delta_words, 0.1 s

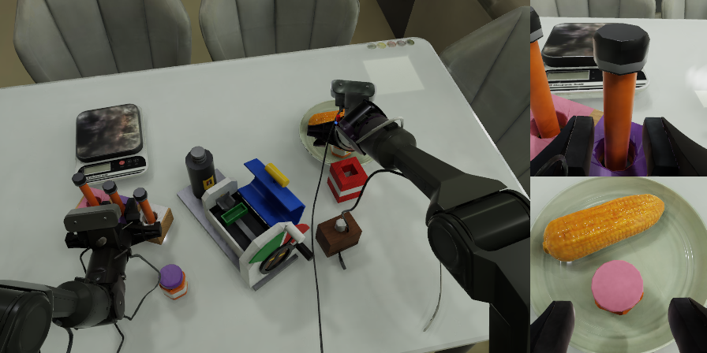R 162 660 565, 8 80 59, 99 -1 -13, 60. L -268 684 416, -12 27 95, 99 0 13, 29. Camera 743, 0 82 58, 100 0 0

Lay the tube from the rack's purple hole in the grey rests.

R right 0 open 1 L close 3
